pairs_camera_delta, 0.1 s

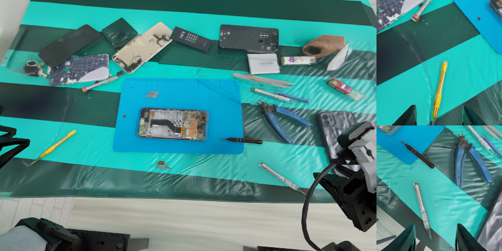R 234 77 440, -35 -19 92, 81 -55 20, 37. L -324 24 495, 42 -19 89, 81 51 -28, 38. Camera 566, -3 -38 -92

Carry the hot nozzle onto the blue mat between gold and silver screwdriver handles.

R: position x=-14 y=+18 z=+23 rotation rx=+3.5 ry=-6.8 rz=-8.4 grip=-1 | L: position x=+3 y=+10 z=+23 rotation rx=+5.7 ry=+4.6 rz=+5.8 grip=-1
